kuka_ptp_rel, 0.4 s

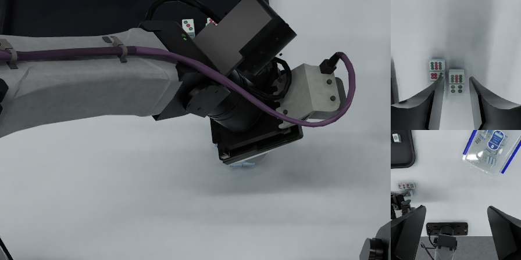R joints -11 85 111 -88 -5 -10, 271 -275 314, 49 0 -87, -1 -100 0, 87. L joints -54 95 56 -21 17 27, 188 -85 51, 5 -56 -83, -100 -9 0, 34. Camera -114 -1 717, 43 -1 -90, 0 -100 1

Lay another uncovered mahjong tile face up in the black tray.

L: PTP_REL {A1 -0.04, A2 0.99, A3 -1.65, A4 2.68, A5 -0.02, A6 -0.03}
L: GRIP(35.5)
